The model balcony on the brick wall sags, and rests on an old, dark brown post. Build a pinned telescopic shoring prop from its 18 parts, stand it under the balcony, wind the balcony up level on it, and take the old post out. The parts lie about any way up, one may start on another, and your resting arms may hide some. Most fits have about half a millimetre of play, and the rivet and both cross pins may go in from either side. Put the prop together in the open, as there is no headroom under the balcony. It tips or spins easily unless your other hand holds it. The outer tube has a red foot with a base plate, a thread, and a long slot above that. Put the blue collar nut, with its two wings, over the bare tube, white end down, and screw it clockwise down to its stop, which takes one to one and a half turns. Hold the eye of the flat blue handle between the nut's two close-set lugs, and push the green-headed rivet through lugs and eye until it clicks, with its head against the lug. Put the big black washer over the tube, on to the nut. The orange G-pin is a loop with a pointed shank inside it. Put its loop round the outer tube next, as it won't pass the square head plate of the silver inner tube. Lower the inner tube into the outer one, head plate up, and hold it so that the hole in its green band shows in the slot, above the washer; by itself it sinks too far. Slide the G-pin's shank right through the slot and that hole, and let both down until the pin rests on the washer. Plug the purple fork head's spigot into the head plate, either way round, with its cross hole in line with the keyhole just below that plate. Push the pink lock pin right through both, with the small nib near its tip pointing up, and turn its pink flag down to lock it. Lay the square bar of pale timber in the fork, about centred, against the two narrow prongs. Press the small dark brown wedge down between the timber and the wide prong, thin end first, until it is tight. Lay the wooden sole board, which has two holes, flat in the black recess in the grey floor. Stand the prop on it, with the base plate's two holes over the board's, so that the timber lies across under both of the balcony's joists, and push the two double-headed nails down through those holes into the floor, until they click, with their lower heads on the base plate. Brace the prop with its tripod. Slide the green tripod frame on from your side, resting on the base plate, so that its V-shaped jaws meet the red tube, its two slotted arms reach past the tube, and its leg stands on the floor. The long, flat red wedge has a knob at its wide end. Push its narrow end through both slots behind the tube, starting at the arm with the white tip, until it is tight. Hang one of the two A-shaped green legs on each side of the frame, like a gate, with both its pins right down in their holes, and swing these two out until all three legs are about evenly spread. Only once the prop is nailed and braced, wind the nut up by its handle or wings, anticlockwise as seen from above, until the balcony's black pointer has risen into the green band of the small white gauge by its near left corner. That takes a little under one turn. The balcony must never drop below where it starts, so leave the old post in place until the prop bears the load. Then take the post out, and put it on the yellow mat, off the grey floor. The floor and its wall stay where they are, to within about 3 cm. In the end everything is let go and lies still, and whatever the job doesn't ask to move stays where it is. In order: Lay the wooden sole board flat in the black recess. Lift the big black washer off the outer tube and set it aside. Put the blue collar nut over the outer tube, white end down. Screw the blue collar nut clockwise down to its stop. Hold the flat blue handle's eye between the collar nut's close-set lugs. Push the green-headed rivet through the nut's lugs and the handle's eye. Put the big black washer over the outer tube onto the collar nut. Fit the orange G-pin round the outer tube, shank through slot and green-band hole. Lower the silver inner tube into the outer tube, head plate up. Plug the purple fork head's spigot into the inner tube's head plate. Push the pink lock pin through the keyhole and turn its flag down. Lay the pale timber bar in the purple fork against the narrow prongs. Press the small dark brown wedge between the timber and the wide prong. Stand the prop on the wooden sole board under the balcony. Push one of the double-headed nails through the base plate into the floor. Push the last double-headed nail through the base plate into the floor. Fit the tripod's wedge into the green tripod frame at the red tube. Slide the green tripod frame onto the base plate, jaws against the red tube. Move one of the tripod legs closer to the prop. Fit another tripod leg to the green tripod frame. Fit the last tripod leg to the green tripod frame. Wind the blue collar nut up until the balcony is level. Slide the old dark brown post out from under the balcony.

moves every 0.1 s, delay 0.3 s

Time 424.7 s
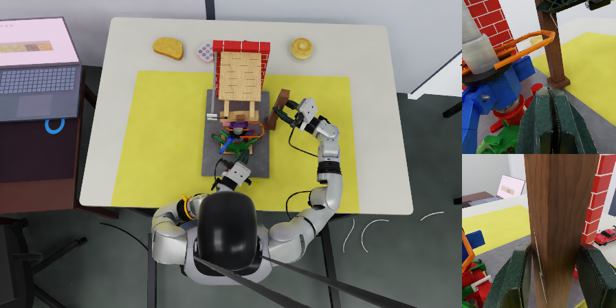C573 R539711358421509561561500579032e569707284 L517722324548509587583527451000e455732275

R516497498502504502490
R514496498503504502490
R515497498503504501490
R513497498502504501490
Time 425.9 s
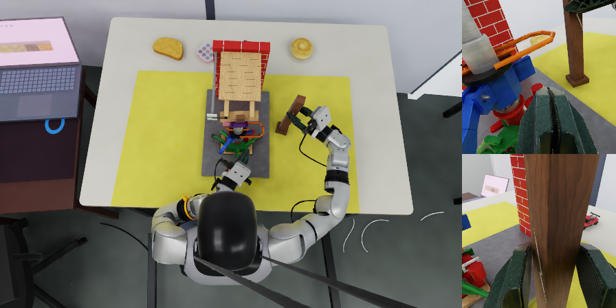C573 R550714355428509568569502572032e572708279 L517722324548509587583527451000e455732275

R505495500
R503497500
R501498499
hold
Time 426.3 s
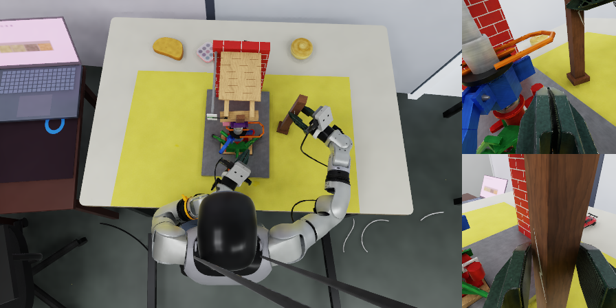C573 R551714355428509569570501572032e572708279 L517722324548509587583527451000e455732275

hold
hold
hold
hold
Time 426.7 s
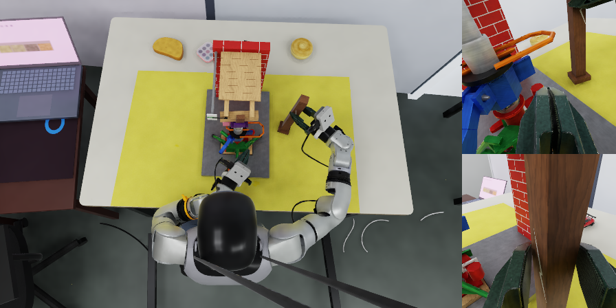C573 R552713355429508570570501572032e572708279 L517722324548509587583527451000e455732275

hold
hold
R501503500497500497490
R501506500494500493490
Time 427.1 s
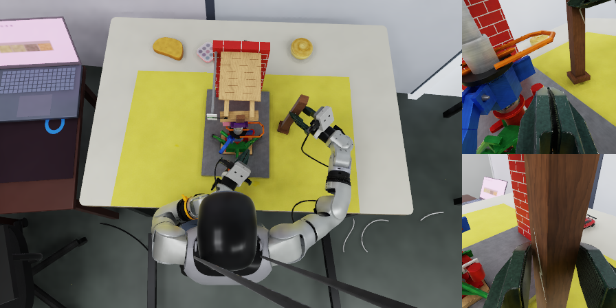C573 R551713355428508569570501572032e572708279 L517722324548509587583527451000e455732275

R500508500494500494490
R498510500496500496490
R498507500
R498504500
R499504500
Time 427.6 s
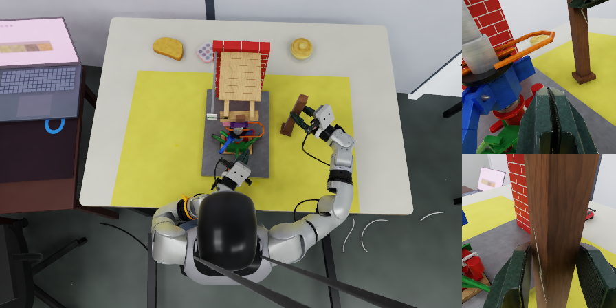C573 R552714355429515569570501571032e573706279 L517722324548509587583527451000e455732275

R499504500
R499504500
R499504500
R499503500
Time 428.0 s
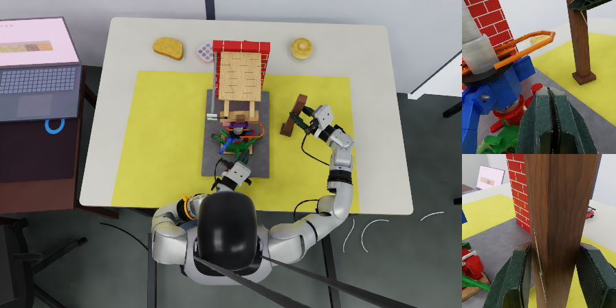C573 R552714355430515569570501571032e573706279 L517722324548509587583527451000e455732275

R500502500
R500502500
hold
hold
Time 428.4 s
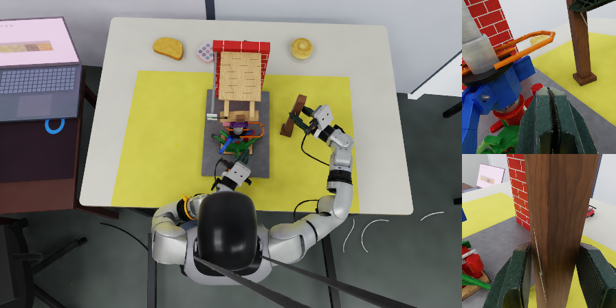C573 R552715355430516569570500571032e573706279 L517722324548509587583527451000e455732275

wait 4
R500501500500500501524
R500501500500500501524
R500501500500500500520
hold
hold
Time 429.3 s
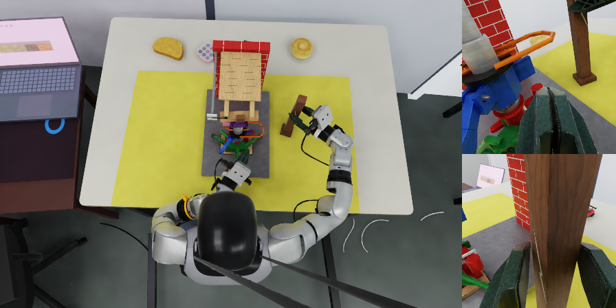C573 R551715355429516569570501571043e573707279 L517722324548509587583527451000e455732275

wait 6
R506498493 L500500500500500500524
R513497487 L500500500500501500524
R516493484 L500500500500501500516
R515490484
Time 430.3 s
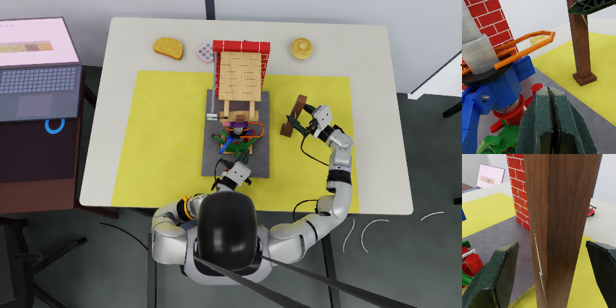C573 R552716355430516569570501571055e573707278 L517722324548509587583527451004e455732275

R515490484
R516491483
R510492489
R510492491
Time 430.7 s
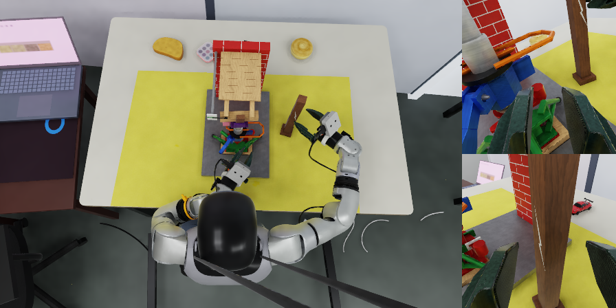C573 R557715350430518569570501571055e576706274 L517722324549509587583527451023e455732275

R510493491
R513494490
R512495491
R510495493
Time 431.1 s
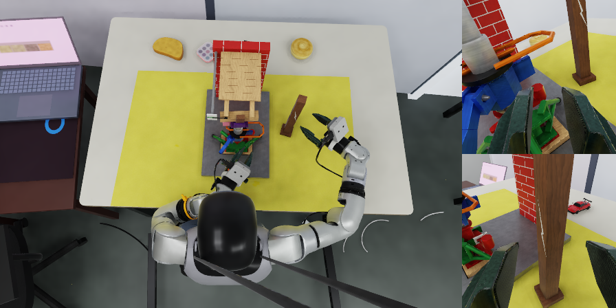C573 R561714345429517569570501572055e578704270 L517722324549509587583527451023e455732275

R509496494
R509496495
R509496494
R509496494
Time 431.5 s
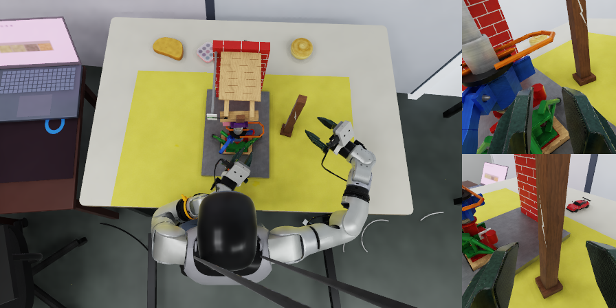C573 R564713342429517569570501572055e579703268 L517722324549509587583527451023e455732275

R507497496
R504497499
R504498500
R504498500
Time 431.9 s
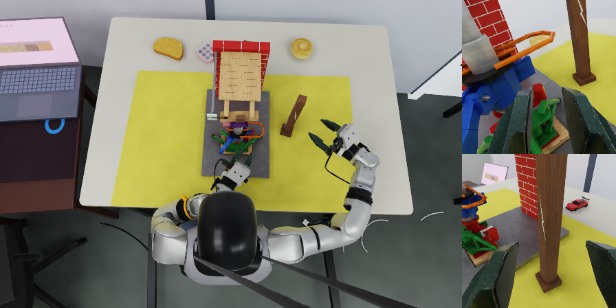C573 R566712340429517569570501572055e579703266 L517722324549509587583527451023e455732275

R503498500
R503498500
R502498500
hold
